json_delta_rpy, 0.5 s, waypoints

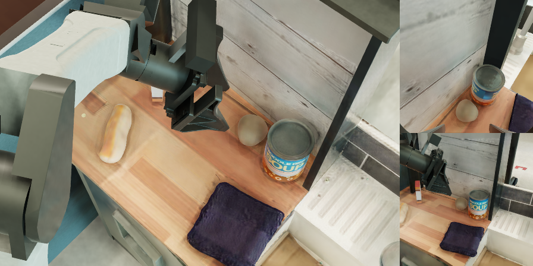R 421 90 88, 55 -67 -51, -76 -65 3, 63. Camera 104 -155 803, 33 30 -89, 67 -75 0

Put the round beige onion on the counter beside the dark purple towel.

{"arm": {"position": {"x": 24.5, "y": -31.8, "z": -50.0}, "grip": 0.87}}
